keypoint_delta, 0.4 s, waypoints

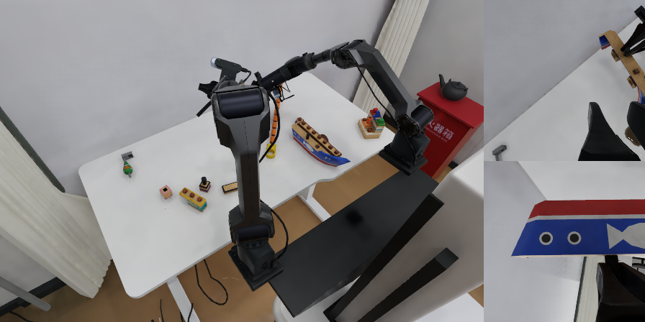R 21 779 1001, -83 54 -10, 25 21 -95, 12. L -70 612 802, -15 61 78, 96 29 -4, 32. Camera 932, 0 77 64, 100 0 0

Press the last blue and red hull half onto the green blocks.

R658432530512514473513514500 L500500500504502499495499500
